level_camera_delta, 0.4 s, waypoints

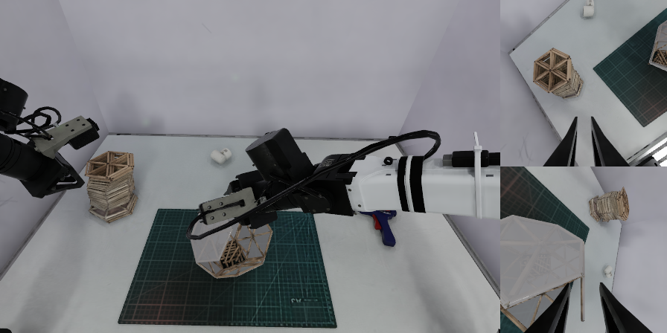R -31 423 370, -62 66 41, -28 -68 67, 39. L -346 375 384, 21 85 48, 77 16 -62, 18. Camera 589, 1 65 76, 100 -2 0

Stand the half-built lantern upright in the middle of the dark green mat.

R534461478499500500501 L500500500500500500501
